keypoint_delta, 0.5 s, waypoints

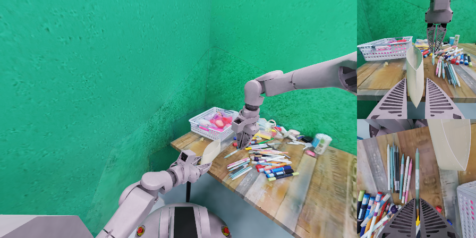R 335 517 593, 5 100 5, -53 -2 85, 6. L 133 539 512, 67 35 66, 70 0 -71, 45. Base. Camera 589, 0 50 87, 100 0 0

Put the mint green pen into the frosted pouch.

R475412460483476615483463594 L500500500496500504503500497 B500500500
